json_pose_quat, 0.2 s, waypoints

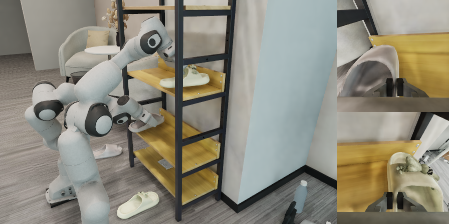R 514 -152 761, 49 -22 -85, -23 -97 12, 7. L 503 152 383, 68 19 -71, 18 -98 -10, 6. Camera -172 -1080 1048, 51 77 -39, 83 -55 0
{"right": {"position": [0.514, -0.152, 0.761], "rotation": [0.087, 0.956, -0.096, 0.264], "gripper": 0.007}, "left": {"position": [0.503, 0.152, 0.383], "rotation": [0.080, -0.921, -0.063, -0.375], "gripper": 0.006}}

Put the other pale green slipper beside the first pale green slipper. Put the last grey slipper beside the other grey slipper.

{"right": {"position": [0.503, -0.148, 0.763], "rotation": [0.093, 0.951, -0.104, 0.276], "gripper": 0.000}, "left": {"position": [0.493, 0.150, 0.387], "rotation": [0.073, -0.924, -0.058, -0.371], "gripper": 0.000}}
